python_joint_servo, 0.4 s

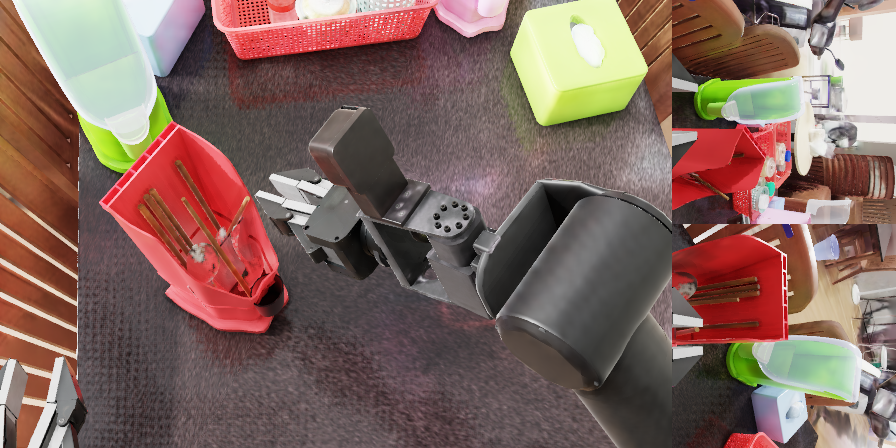R joints -5 -3 22 -134 -4 73 4, 465 -21 264, 75 42 -50, 48 -88 -2, 15. L joints 33 28 17 -148 31 35 -10, 386 219 314, 87 -41 -26, -42 -91 1, 30. Camera 179 69 888, 35 -18 -92, -46 -89 0
right.servo_j([-0.083, -0.060, 0.378, -2.334, -0.076, 1.268, 0.069])
right.gripper.move(0.015)
left.servo_j([0.584, 0.486, 0.295, -2.577, 0.539, 0.602, -0.178])
left.gripper.move(0.030)

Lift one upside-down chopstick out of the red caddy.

right.servo_j([-0.136, -0.030, 0.428, -2.296, -0.099, 1.321, 0.012])
left.servo_j([0.585, 0.488, 0.300, -2.574, 0.539, 0.597, -0.183])
